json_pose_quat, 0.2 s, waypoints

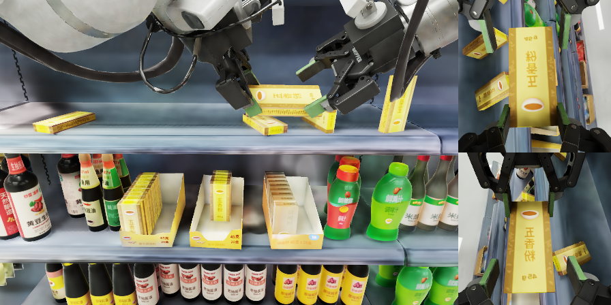R 405 -97 436, 34 73 -60, 86 0 50, 83. L 406 -12 430, 42 -52 -74, -86 2 -50, 56. Camera -74 27 520, 93 1 -37, 1 -100 0
{"right": {"position": [0.405, -0.097, 0.436], "rotation": [0.101, -0.553, -0.701, -0.438], "gripper": 0.083}, "left": {"position": [0.406, -0.012, 0.430], "rotation": [0.007, 0.602, -0.714, 0.358], "gripper": 0.056}}

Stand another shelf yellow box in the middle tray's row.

{"right": {"position": [0.406, -0.100, 0.434], "rotation": [0.101, -0.558, -0.698, -0.436], "gripper": 0.086}, "left": {"position": [0.408, -0.007, 0.433], "rotation": [0.006, 0.605, -0.710, 0.359], "gripper": 0.043}}
